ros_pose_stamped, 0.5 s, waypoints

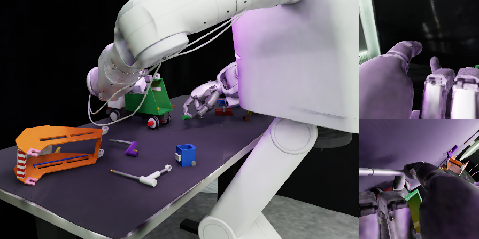R 368 -39 41, 3 66 -75, -98 17 10, 4, tips -34 -89 193, -32 -98 191, -18 -75 99, 1 -78 91, 19 -87 80. L 442 70 243, -44 -85 27, 69 -52 -50, 23, tips -43 79 196, -41 110 196, -17 75 101, 3 76 93, 21 82 84. Camera -227 922 338, 54 -80 -26, -83 -56 0
right_pose: {position: {x: 0.3680, y: -0.0386, z: 0.0410}, orientation: {x: -0.590, y: 0.727, z: 0.263, w: 0.235}}
right_gripper: {position: 0.0042}
right_thumb: {thumb_x: -0.0338, thumb_y: -0.0887, thumb_z: 0.1925}
right_index: {index_x: -0.0315, index_y: -0.0984, index_z: 0.1915}
right_middle: {middle_x: -0.0175, middle_y: -0.0748, middle_z: 0.0992}
right_ring: {ring_x: 0.0011, ring_y: -0.0785, ring_z: 0.0906}
right_little: {little_x: 0.0193, little_y: -0.0868, little_z: 0.0800}
left_pose: {position: {x: 0.4424, y: 0.0699, z: 0.2430}, orientation: {x: 0.411, y: 0.442, z: -0.769, w: 0.213}}
left_gripper: {position: 0.0235}
left_thumb: {thumb_x: -0.0428, thumb_y: 0.0794, thumb_z: 0.1959}
left_index: {index_x: -0.0407, index_y: 0.1102, index_z: 0.1958}
left_middle: {middle_x: -0.0166, middle_y: 0.0747, middle_z: 0.1007}
left_ring: {ring_x: 0.0028, ring_y: 0.0756, ring_z: 0.0927}
left_little: {little_x: 0.0206, little_y: 0.0825, little_z: 0.0841}

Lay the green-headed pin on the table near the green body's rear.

right_pose: {position: {x: 0.3678, y: -0.0407, z: 0.0350}, orientation: {x: -0.600, y: 0.730, z: 0.234, w: 0.229}}
right_gripper: {position: 0.0000}
right_thumb: {thumb_x: -0.0338, thumb_y: -0.0887, thumb_z: 0.1926}
right_index: {index_x: -0.0314, index_y: -0.0982, index_z: 0.1913}
left_pose: {position: {x: 0.4424, y: 0.0700, z: 0.2429}, orientation: {x: 0.411, y: 0.442, z: -0.768, w: 0.213}}
left_gripper: {position: 0.0264}
left_thumb: {thumb_x: -0.0425, thumb_y: 0.0799, thumb_z: 0.1957}
left_index: {index_x: -0.0405, index_y: 0.1096, index_z: 0.1956}
